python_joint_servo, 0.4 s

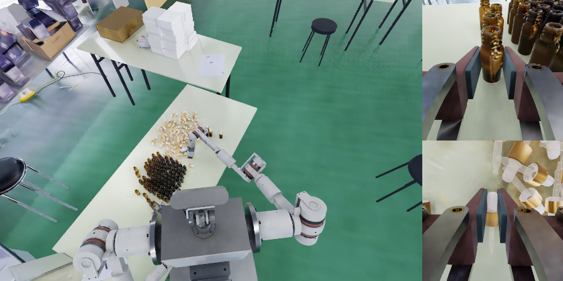R joints 156 -107 -132 -41 32 88 -41, 580 71 19, 19 14 -97, 97 -15 17, 10. L joints -48 -96 146 -106 106 91 -95, 272 300 31, 69 63 -35, 68 -73 0, 21. Camera -156 -25 1334, 54 -4 -84, -11 -99 -2
right.servo_j([2.720, -1.870, -2.309, -0.709, 0.550, 1.527, -0.723])
right.gripper.move(0.010)
left.servo_j([-0.846, -1.675, 2.554, -1.858, 1.847, 1.588, -1.666])
left.gripper.move(0.021)

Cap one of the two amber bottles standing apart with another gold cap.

right.servo_j([2.626, -1.701, -2.228, -0.978, 0.615, 1.517, -0.727])
right.gripper.move(0.002)
left.servo_j([-0.833, -1.702, 2.632, -1.991, 1.904, 1.602, -1.505])
left.gripper.move(0.015)
